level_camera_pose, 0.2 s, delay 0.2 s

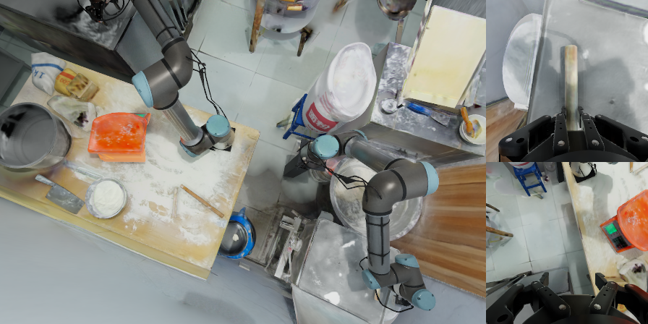R -576 940 810, 0 100 0, -57 0 -82, 88. L 692 1297 -356, 0 100 3, -98 0 18, 24. Camera 1379, 0 99 17, 100 0 0
R356735452500600500443500418088 L673824161500600503402500518024

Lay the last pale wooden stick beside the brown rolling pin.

R356735453 L673821161500600502402500518000
